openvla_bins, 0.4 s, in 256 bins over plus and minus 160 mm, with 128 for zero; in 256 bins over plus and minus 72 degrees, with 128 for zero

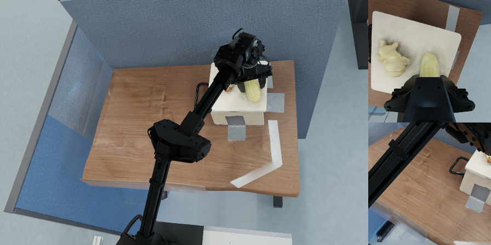R 167 -94 741, 25 43 87, 96 -20 -18, 40. Camera 767, -24 -43 -87

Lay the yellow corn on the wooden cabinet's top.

123 121 111 128 128 128 180
